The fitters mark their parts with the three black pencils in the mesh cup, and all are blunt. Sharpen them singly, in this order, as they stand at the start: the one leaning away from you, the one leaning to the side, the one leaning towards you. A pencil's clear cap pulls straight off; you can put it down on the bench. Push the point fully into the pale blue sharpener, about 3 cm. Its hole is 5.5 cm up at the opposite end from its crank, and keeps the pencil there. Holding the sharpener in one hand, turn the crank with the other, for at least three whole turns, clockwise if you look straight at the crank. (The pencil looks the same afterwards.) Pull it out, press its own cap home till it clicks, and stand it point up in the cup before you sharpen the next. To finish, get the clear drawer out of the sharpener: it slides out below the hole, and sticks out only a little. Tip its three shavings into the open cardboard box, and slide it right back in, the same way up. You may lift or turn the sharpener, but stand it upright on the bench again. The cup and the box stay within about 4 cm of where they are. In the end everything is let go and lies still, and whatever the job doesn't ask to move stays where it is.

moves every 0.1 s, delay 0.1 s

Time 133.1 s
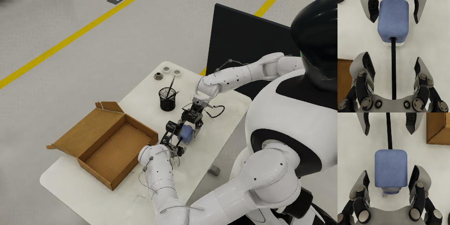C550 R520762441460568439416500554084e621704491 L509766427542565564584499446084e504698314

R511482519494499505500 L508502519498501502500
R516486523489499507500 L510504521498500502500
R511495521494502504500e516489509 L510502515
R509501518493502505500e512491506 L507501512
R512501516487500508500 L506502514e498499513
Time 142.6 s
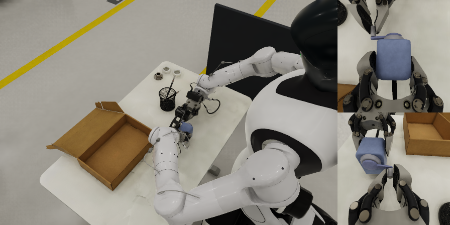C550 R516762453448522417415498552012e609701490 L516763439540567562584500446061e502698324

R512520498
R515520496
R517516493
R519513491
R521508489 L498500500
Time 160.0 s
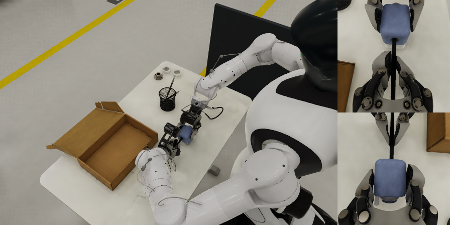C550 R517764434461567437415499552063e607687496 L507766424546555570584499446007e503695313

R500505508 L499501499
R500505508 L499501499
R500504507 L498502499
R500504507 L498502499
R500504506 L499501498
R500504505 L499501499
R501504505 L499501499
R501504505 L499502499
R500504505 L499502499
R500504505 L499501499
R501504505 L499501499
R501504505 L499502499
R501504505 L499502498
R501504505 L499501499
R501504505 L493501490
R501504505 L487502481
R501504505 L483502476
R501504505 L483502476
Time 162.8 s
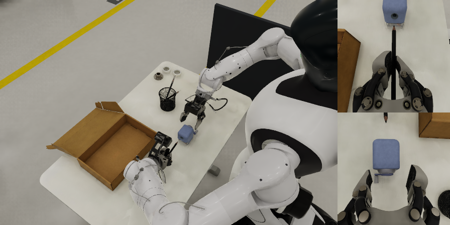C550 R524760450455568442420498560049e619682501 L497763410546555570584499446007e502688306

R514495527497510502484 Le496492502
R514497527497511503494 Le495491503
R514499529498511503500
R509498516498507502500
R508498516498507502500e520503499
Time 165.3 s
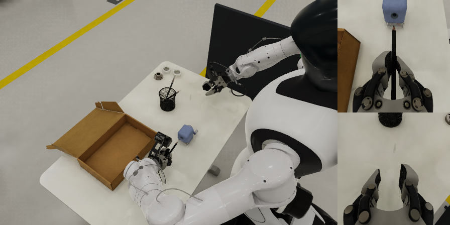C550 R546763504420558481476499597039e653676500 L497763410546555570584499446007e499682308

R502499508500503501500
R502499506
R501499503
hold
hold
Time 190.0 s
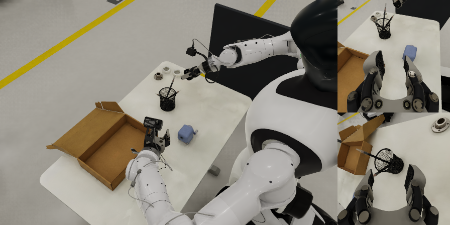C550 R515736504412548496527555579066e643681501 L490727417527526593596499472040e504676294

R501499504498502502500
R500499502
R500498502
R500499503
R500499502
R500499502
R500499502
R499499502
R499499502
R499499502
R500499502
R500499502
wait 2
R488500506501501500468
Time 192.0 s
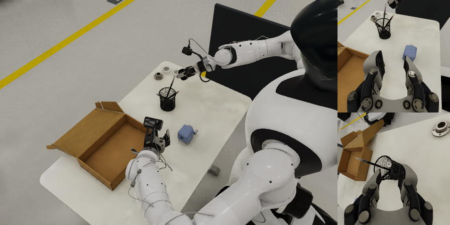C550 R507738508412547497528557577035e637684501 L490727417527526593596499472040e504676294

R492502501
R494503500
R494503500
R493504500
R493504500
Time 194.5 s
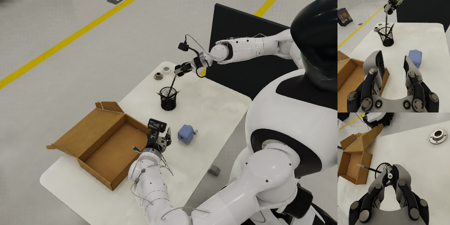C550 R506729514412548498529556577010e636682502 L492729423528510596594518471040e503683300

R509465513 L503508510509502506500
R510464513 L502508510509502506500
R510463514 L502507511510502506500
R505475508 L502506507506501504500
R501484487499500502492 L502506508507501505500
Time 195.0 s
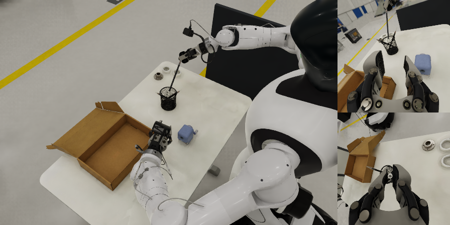C550 R510716521412547499529556577010e641677502 L493731428530500595591530471040e502689307

R500490468496499502492 L502506511511501507500
R499490466496498503492 L504507511510502506500
R498495468497500503492e505507498 L501506505504501503500
R497500465497500503492e503509497 L498502501
R496502459496499503492
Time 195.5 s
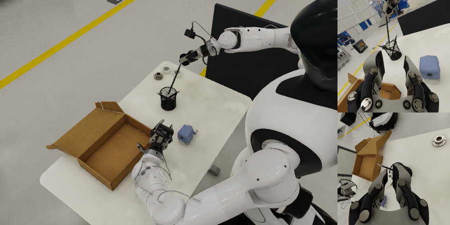C550 R510715506410544496527562574010e643678502 L494733431532491594588540474040e502693313

R497500473497499502492
R497500472497499502492
R496500468497500502492
R495502458496498503492
R497501472497499502492
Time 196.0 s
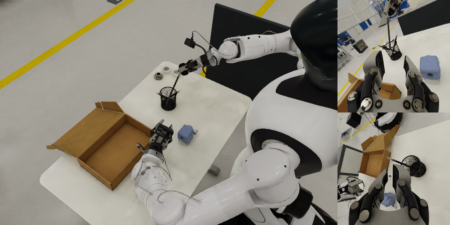C550 R508716491409540494525567570010e643681501 L494733431532491594588540474040e502693313

R499503473497499501492
R497501467497500502492
R496503458495499503492
R498502471497499502492
R498503473497499501492e495514496
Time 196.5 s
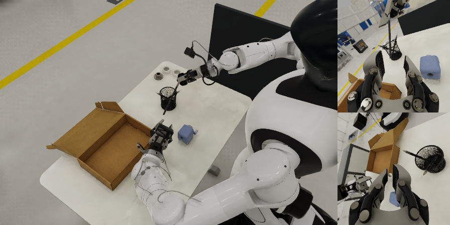C550 R507718477408538492524571566010e640686500 L494733431532491594588540474040e502693313

R497501467497500502492e493518495
R496501461496499503492
R497499473497499503492
R498500479498499502492
R499500479498500501492
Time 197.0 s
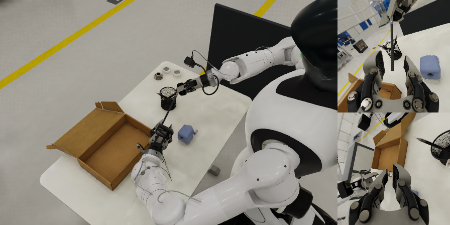C550 R506719464407535491522575563010e637692498 L494733431532491594588540474040e502693313

R499500478498499501492
R499500482498499501492
R499500487498500501492
R499499488
R500499489
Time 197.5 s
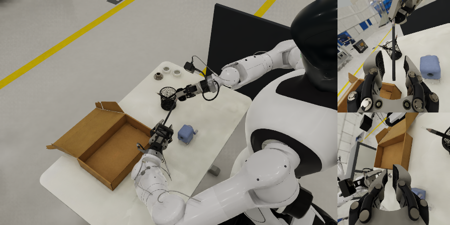C550 R505720457406534491522576561010e634695497 L494733431532491594588540474040e502693313

R500499490499499501492
R499499490
R499499490499499501492
R500499493
R500498496
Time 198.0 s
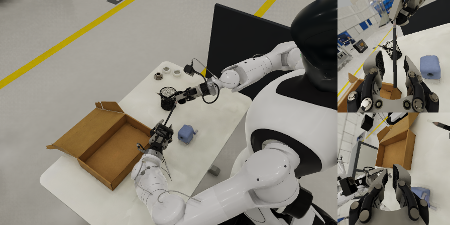C550 R505721454406533490521577560010e633697496 L494733431532491594588540474040e502693313

R500498498
R500497498
R500498498
R500498498
R500498498
R500498498
R500497498
R500498499
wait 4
L504501509501499499490
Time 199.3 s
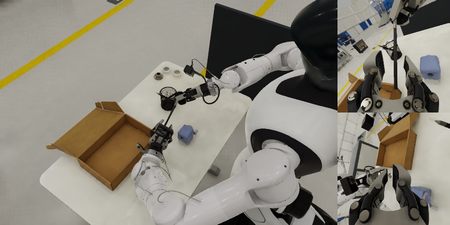C550 R505720453406533489520578560010e633697496 L494733431532491594588540474040e502693314

L507501517501499499490
L508501516501500498493
L505500512
L504501511
L504500511
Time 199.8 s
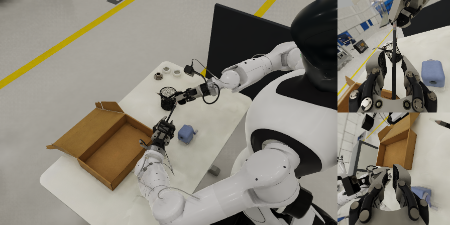C550 R505720453406533489520578560010e633697496 L497733437531489594589539475031e502695317

L502499507
L502499506
L502499507
L503498508
L502498508
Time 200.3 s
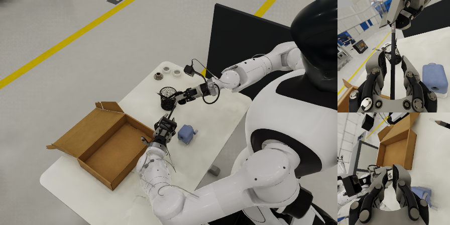C550 R505720453406533489520578560010e633697496 L498733441531489594589539475031e502696319

L502498506
L501499504500500500470
L500499502500499500470
L500499501500500500482
L501499501500500500494
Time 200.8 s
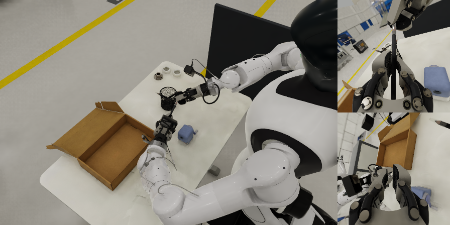C550 R505720453406533489520578560010e633697496 L498733442531490595589539476008e502696320

L501499501500500500494
L501499500500500500494
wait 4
R506492508
R512485516
R514487522502499500492
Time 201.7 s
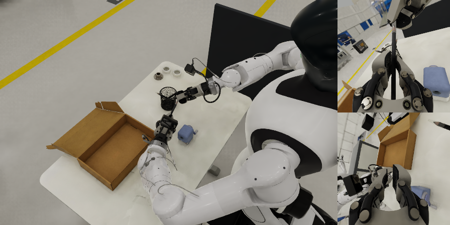C550 R507717456406533489520578560010e635694497 L498733442531490595589539475008e502696320

R514493524504498499492
R512510526509495497492
R510524525513492496492
R506524521510495496492
R506524522510496496492 L498507490494500499494
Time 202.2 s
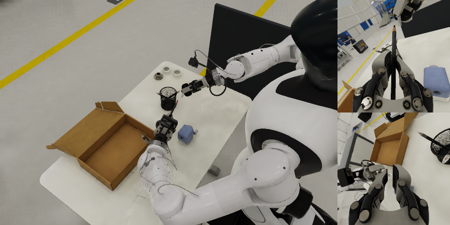C550 R512721466409538485516568572010e643687500 L498733442531490595589539475008e502695319

R507526523512493496492 L497514479487500499494
R507524523509495496492 L498512480489500499494
R507524523509495496492 L500510481489501499494
R508527524512493496492 L500514477486501499494
R506524522510496496492 L498511481489500499494
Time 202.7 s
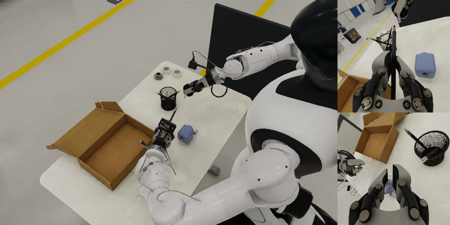C550 R516734475413546481508551586010e644685500 L496740431531511595589531468008e501690310

R506523522510496496492 L500511482489500499494
R508526523512493496492 L500514477486500499494
R507523522510495497492e501504498 L498510480489500499494
R507524522510495497492e500505498 L499510481489501499494
R507527524511493496492 L500514477486501499494
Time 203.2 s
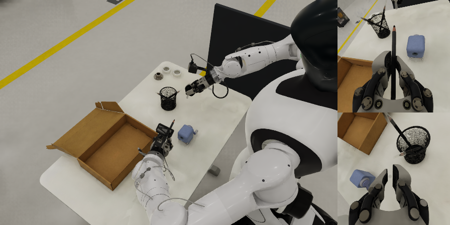C550 R519743482417553480500536593010e644685500 L496745422531528591590523462008e502684303

R507523522509495496492 L498511481489500499494
R507523522510495496492 L499511481489500499494
R508526523512493496492 L499514476486500499494
R507523521509495496492 L498511480489500499494
R507523521510495496492 L499510482489501499494e504498492
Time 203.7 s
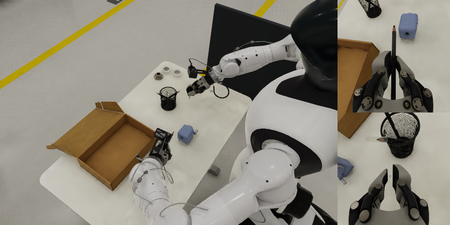C550 R523756492424562481489517598010e642686500 L494752411532548582590511458008e503680298

R508525523512493496492 L499514478486501499494e504498492
R508523521509495497492 L498511481490500499494
R505518518507497498492 L500510483490500499494
R504516515507497498492 L499510482489500499494
R504514513506497498492 L499509483491500500494
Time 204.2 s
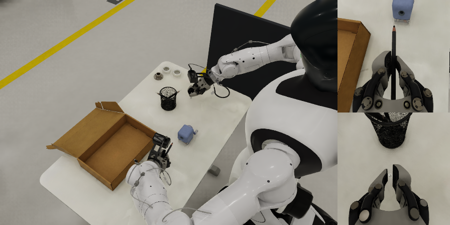C550 R525765499428567483480503598010e640687500 L493757401532563571590502457008e504678296

R504511511504498498492 L500508487493500500494
R503510509503499499492 L502504493496501499494
R502510507 L501501498
R502510505
R502511504
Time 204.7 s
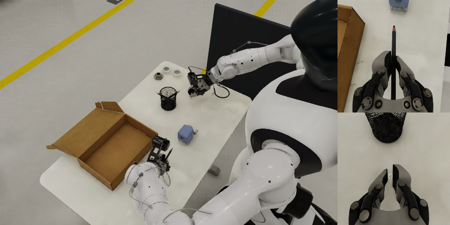C550 R526768501429568484478500598010e638688500 L493759399533566568590499457008e504678295

R502511503
R502511503
R502509503
R502506503501501499524
R502503503501501499524
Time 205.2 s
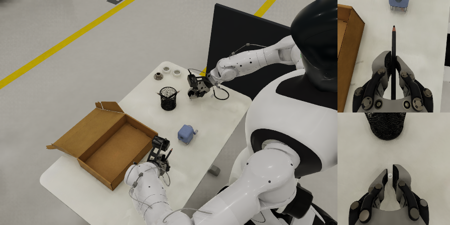C550 R526771501429568485478499598013e637690499 L493759399533566567590499457008e504678295

R502503502500500499519
R502502501
R502502503
R502502504
R502502504
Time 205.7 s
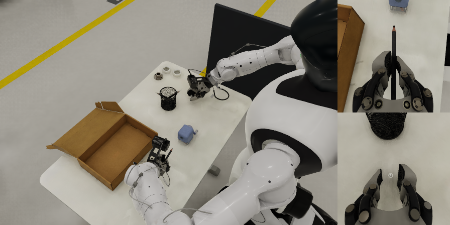C550 R526772501429569484478500597032e637690499 L493759399533566567590499457008e504678295

R502502504
R502502504
R501502503
R501501502
hold
hold
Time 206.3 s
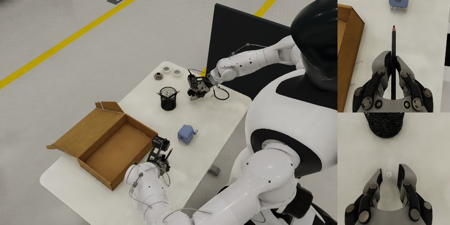C550 R526772502429569485478500598032e639688499 L493759399533566567590499457008e504678295

hold
R511489501
R522477502
R520469483500493501540
R512467463500486501540
R506472457500485501540
R504476463500487502526
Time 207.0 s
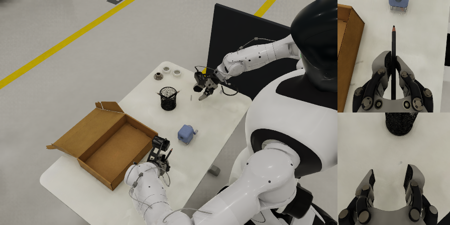C550 R536760492433570474464500593078e647682500 L493759399533566567590499457008e504678295

R504478464499487501515
R501485476500492501505
R498487476500492502500
R498487468500488501500
R498485462500486501500
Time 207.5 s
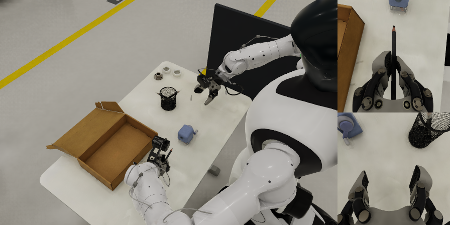C550 R537754480438569464450500586088e647680501 L493759399533566567590499457008e504678295

R492488461500486502500
R489493461499486501500
R488495463499487501500
R486499468500487501500e479517498
R483505470500487501500e474520497
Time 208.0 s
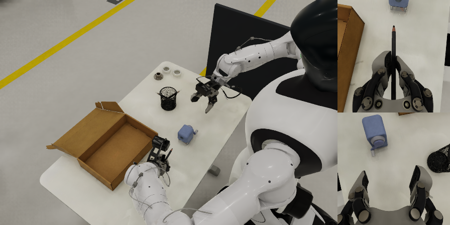C550 R533751462448568449430500572088e640684501 L493759399533566567590499457008e504678295

R481505472500489501500
R488503483500493501500
R490503487500494501500
R491505488500495500500
R490503485500495500500
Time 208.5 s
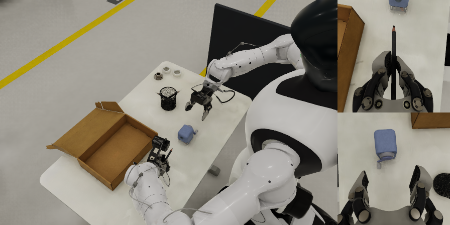C550 R527753452455567442421499561088e630690500 L493759399533566567590499457008e504678295

R492503489500495500500
R494503492500496500500
R494503494500497500500
R495502494
R495501494500498501500
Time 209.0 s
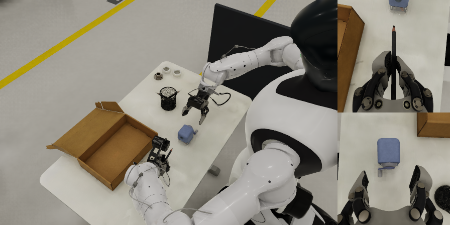C550 R524754447459568439417500555088e624692498 L493759399533566567590499457008e504678295

R496502494500497501500
R496502494
R497501497
R498500499
hold
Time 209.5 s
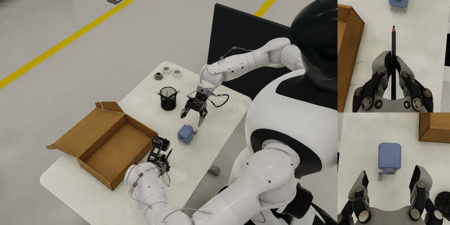C550 R523755445460567438415499553088e622693497 L493759399533566567590499457008e503678296

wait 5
R497509494501500500493 L506505511500501501494
R495515489501501499493 L510510519500502501494
R497516486499501499495 L512510519
R496514489 L508508514499501500494
R496512490 L507505512
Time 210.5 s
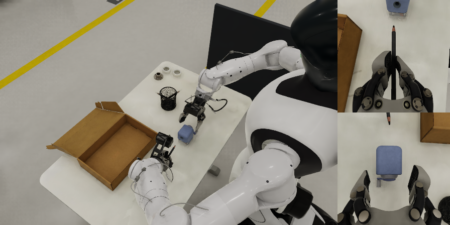C550 R520760441459568439416499554082e619696496 L497762406534566566589500454008e502680300

R496510490500501500500 L506503511
R498507494 L503503506
R499506495 L503502504
R498506496 L503501504
R498506495 L504500505
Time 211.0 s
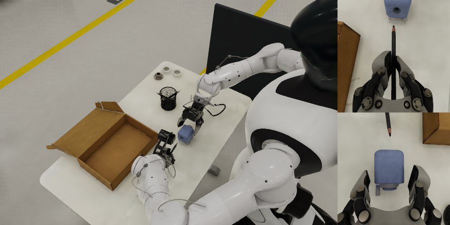C550 R518764438459568439417499555081e617698494 L498763409534567566589500454008e501681303

R498505495 L505500506
R498505495 L505500506
R498505495 L505500506
R500504497500500499460 L503499503
R501502498500500499460 L502499501
